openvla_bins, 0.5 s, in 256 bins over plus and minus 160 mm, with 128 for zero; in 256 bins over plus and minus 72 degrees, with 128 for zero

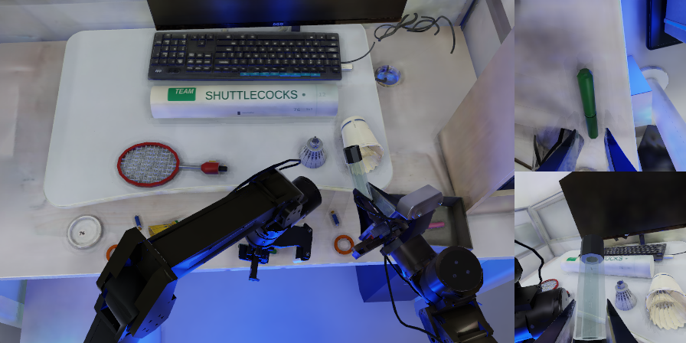R 173 34 743, -52 -77 37, 82 -33 48, 26. L -17 144 914, -23 39 89, -15 89 -43, 25. Camera 909, -1 -43 -90

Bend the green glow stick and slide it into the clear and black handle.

128 128 128 128 128 128 0 127 129 130 128 128 128 70
